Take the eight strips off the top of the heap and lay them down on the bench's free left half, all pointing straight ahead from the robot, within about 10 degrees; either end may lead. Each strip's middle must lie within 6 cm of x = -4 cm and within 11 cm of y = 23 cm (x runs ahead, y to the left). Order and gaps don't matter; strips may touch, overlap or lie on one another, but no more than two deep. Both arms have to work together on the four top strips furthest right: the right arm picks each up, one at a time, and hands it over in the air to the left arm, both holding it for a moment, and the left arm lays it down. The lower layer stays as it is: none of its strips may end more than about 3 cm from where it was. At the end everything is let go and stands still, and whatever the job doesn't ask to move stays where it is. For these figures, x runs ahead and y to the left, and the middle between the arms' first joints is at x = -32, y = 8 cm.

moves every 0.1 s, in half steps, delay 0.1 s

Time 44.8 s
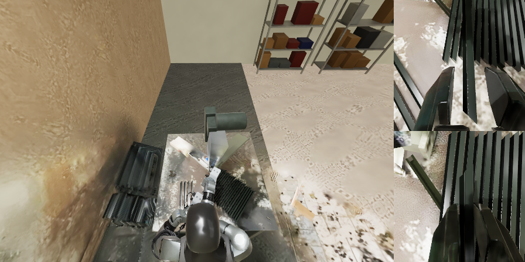C549 R520747360534581548582499443013e502701296 L499744329548559565581499441030e445730278

L507522512500500500493
L502512508500500500493
L500502502500500500479
L498498502500500500482
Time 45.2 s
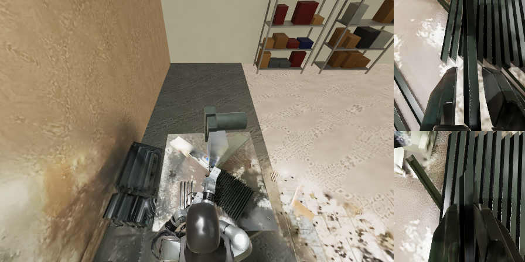C549 R520747360534581548582499443013e502701296 L500748331548559565581499441019e445730278

L498498500500500500492
L500498500500500500494
L500498500500500500494
L500498500500500500494
R498500500500500500514
R500498500500500500513
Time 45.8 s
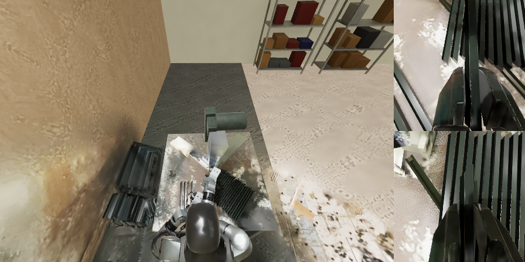C549 R520747360535581548582499443013e502701296 L500748331547559565581500441012e445730278

R500494500500500500510
R500492500 L502496502
R510476497 L502502502
R522464495 L502510500
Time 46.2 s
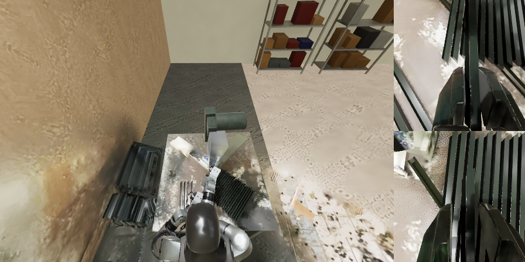C549 R520746360534581548582500443024e502701296 L500748331547560565581500441012e445730277

R565472486498504498500 L478510495502492500490
R605490478498508498500 L451512489500486502490
R639506470498512498500 L417502481502472502490
R644514468498510498500 L395492478504458500490
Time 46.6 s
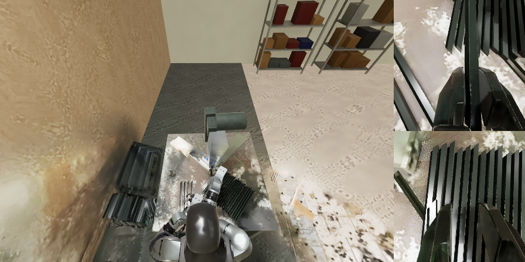C549 R532743359535581547581500441024e505702298 L495750329544560566584499445012e442729272

R633522471498510498500 L376490473504448500490
R617528476498508500500 L370484473506444500490
R575542484 L368488473506442500490
R543556490 L366494473506442500490
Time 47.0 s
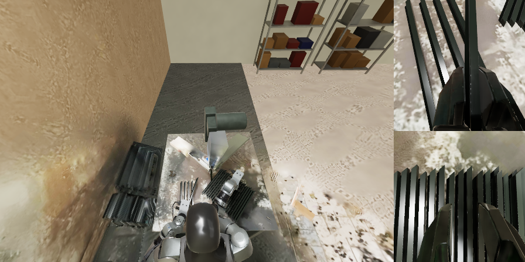C549 R556747354539581544576499435024e515709301 L474751322521562576596499474012e436726255

R514542497 L395520486508452502490
R508522500 L426544494508462504490
R508506498 L460556500504478504490
R506506494 L484556493500492504490
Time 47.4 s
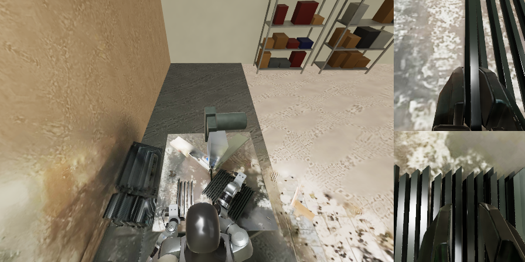C549 R559752354538581545577499436024e518712300 L457755320499559581600498502012e437722243

R506506494 L496536494
R508506494 L500520492
R506504496 L500510492
R504502496 L500508492
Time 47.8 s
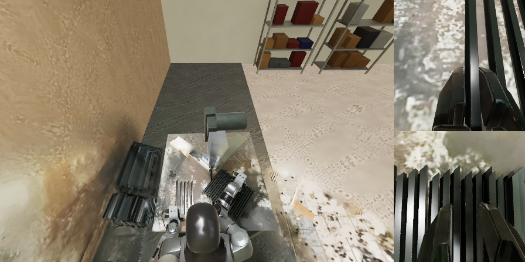C549 R559753353538581544576499435024e518712300 L456760320497558582600499504012e439723242

L500508492
L500508492
L502506494
L500504496
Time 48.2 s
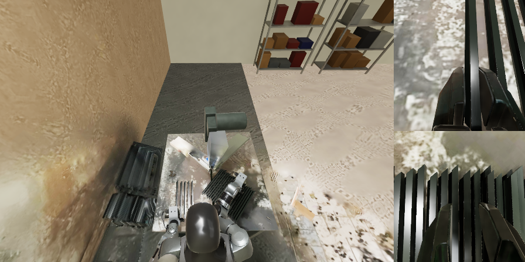C549 R559753353538581544576499435024e518712300 L456760320497558581600499504012e439723241

hold
hold
hold
hold
R500512500 L500500500500500500514
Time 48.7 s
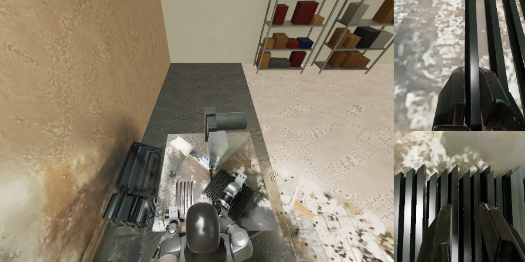C549 R559753353538581544576499435024e518712300 L456760319497559581600500504012e439723241

R500524500 L500500500498500500506
R498528502
R494528504
R494522504
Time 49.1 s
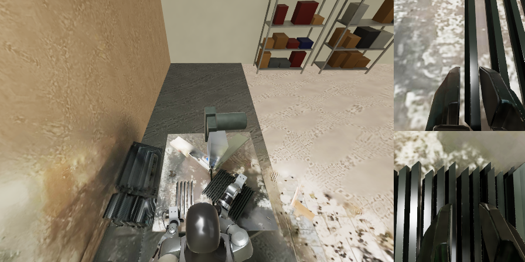C549 R560756353539581544576499435024e518713300 L456761319497559580600500504018e439723241

R494516504
R496508502
R496504500
hold
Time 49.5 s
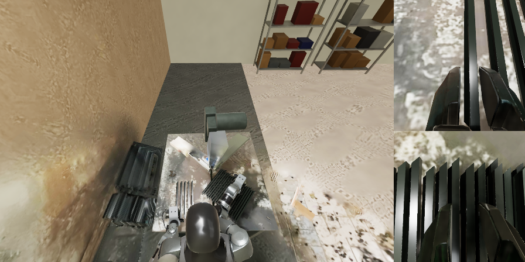C549 R559759353538581544576499435024e519713299 L456761319497559581600500504018e439723241

hold
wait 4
R500502500500500500482
R500502500500500500482
R500500500500500500492
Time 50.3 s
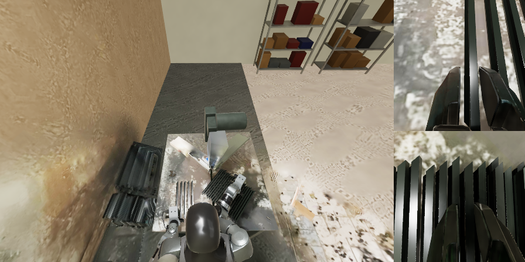C549 R559759353538581544576499435013e518713299 L456760319497559581600500504018e439723242

R500500500500500500495
R500500500500500500495
R500500500500500500495
R494474500 L500474500
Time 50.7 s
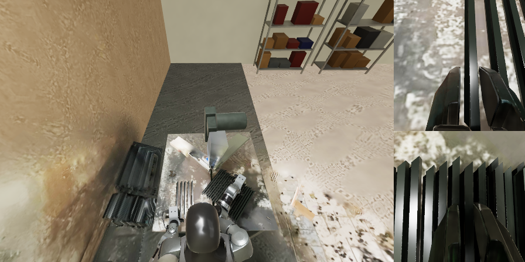C549 R559759353538581544576499435012e518713299 L456760319497559581600500504018e439723242

R490448503 L500448500
R450438509500498498490 L524418505502518500500
R413446517500494498490 L546404507500532500500
R381468519498492498490 L583424515500546500500
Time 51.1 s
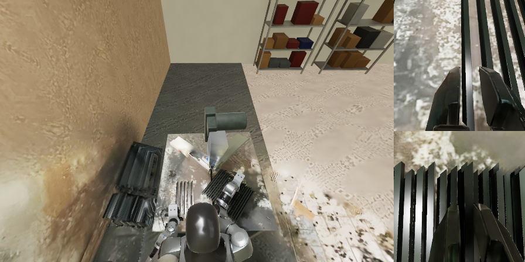C549 R553751354537581545577500436012e515710300 L458750320501558581600501499018e436722245

R381480521500492498490 L611454516496552498500
R383488522502492498490 L625488515494556498512
R393492522502494500490 L631506511490558501512
R413494519 L617518510488550503507
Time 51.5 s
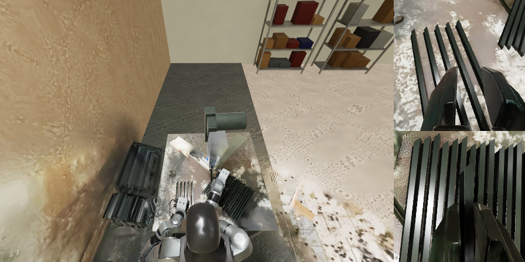C549 R532748358536581546581498441012e505704296 L477739326527555579595501467026e434725262

R429496516502496500490 L609518510490544503500
R457498510 L586520505492532502500
R478496507 L570516506494524502500
R492494504 L538512506496512502500
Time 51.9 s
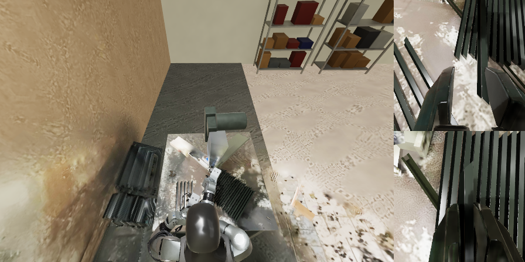C549 R521748359535581547582498442012e503702295 L495740328545557568583500445030e440728277

R496494504 L516508503496506502500
R496494504 L502506502
R496492506 L502502502
R496494506 L502500504
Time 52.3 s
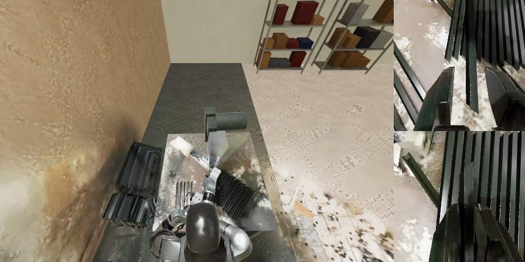C549 R521748359535581547582498443012e503702295 L498741328547559565581500442030e442728279

R496496504 L502500504
L502500504
hold
hold
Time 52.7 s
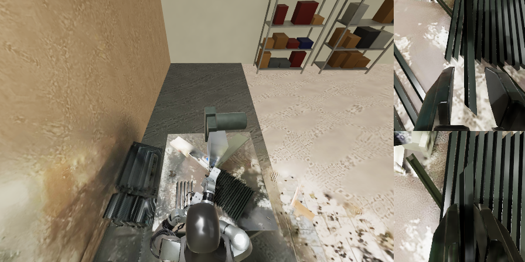C549 R520748360534581548582499443012e502702295 L498742328547559565581500441030e442728279

hold
L504512506
L511526511
L509534516
L509534516
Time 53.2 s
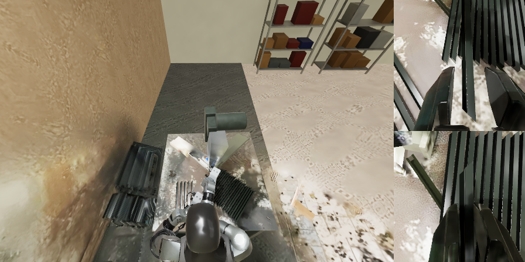C549 R520747360535581548582499443012e502702296 L499744329548559564581499441030e443728279

L505522510502500502493
L502512506502500502493
L500504502502500500479
L496500502500498500482
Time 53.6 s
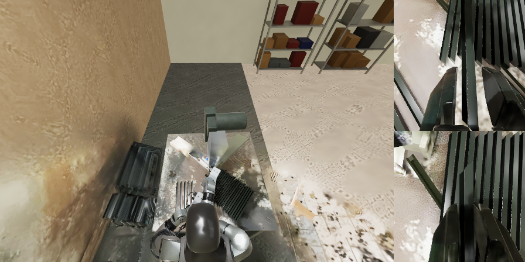C549 R520747360535581548582498443012e502702296 L500748331548559565581500441019e443729279

L498500498500500500492
L500500498500500500494
L498500498500500500494
L498500498500500500494
R500500500500500502514
